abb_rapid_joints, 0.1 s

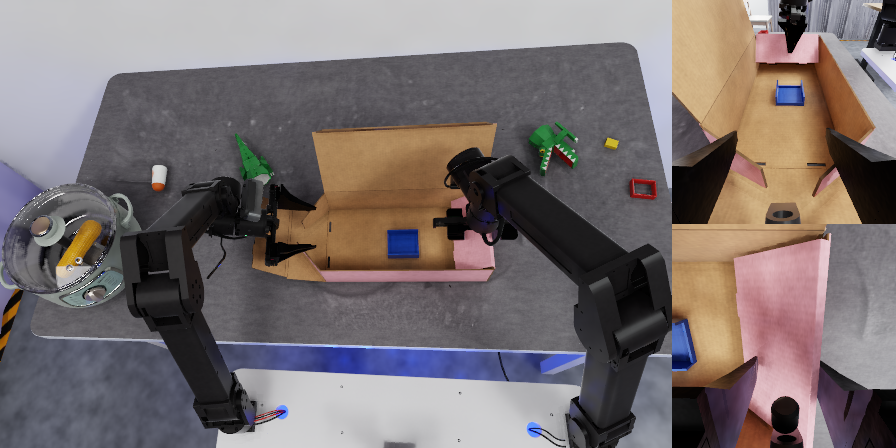R joints 27 113 86 -60 2 26, 342 -144 63, 6 -2 -100, -1 -100 2, 48. L joints 6 119 73 -56 71 102, 353 182 88, 4 -94 -33, -100 -4 1, 80. Camera -13 2 944, 40 14 -91, 4 -99 -13
T_ROB_R: MoveAbsJ [26.5,113.2,85.7,-60.1,2.5,26.5], vmax, fine, tool0;
T_ROB_R: g_MoveTo 47.7;
T_ROB_L: MoveAbsJ [6.0,118.7,73.3,-56.2,70.6,101.8], vmax, fine, tool0;
T_ROB_L: g_MoveTo 79.8;

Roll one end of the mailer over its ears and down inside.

T_ROB_R: MoveAbsJ [25.0,112.9,83.0,-57.3,1.6,25.1], vmax, fine, tool0;
T_ROB_R: g_MoveTo 25.8;
T_ROB_L: MoveAbsJ [5.9,118.7,73.4,-56.1,70.0,101.4], vmax, fine, tool0;
T_ROB_L: g_MoveTo 80.0;
